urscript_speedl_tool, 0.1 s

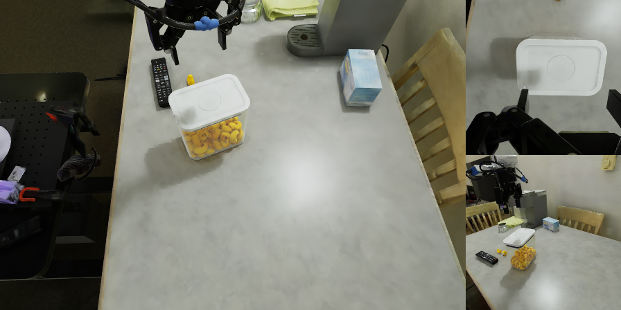R -58 401 403, 0 100 1, 91 -1 41, 82. Camera 691, 0 89 45, 100 0 0

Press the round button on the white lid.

speedl(in_tool([0.000, 0.000, 0.000, -0.01, 0.01, 0.00]), a=5)
rq_move(0)
